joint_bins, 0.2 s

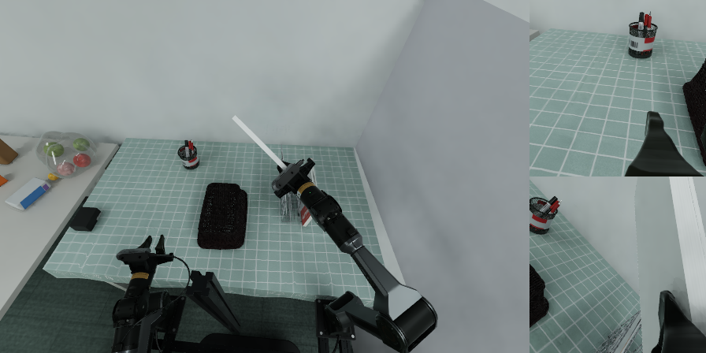R joints 33 66 -65 -15 16 -17, 351 -97 371, 86 44 -26, 51 -68 53, 14. L joints 9 2 -7 -5 22 7, 178 317 170, 96 11 -24, 11 -99 -1, 34. Camera -113 -39 904, 62 0 -79, 3 -100 3

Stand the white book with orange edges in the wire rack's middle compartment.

125 129 113 124 156 154 0 128 128 128 128 128 128 86
